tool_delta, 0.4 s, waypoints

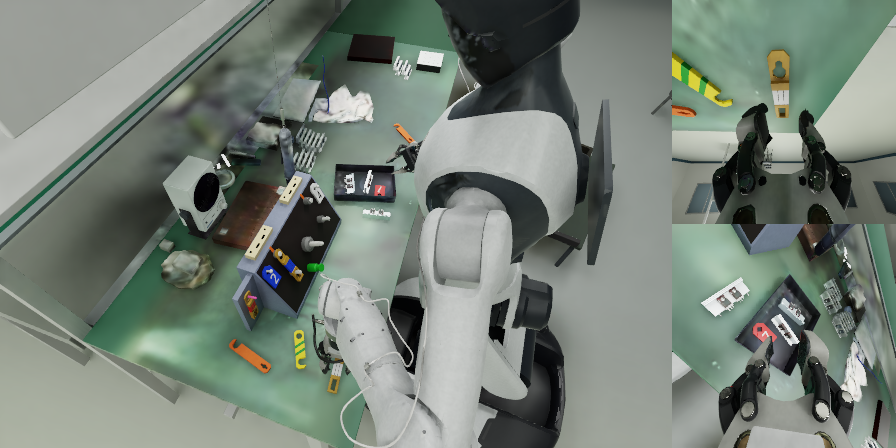R 184 867 924, -82 57 -8, -45 -55 70, 35. L 5 948 293, -5 97 -23, 97 0 -23, 40. Camera 995, 0 79 62, 100 0 0

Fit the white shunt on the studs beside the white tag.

R500500499500500500501 L499497500500499500501
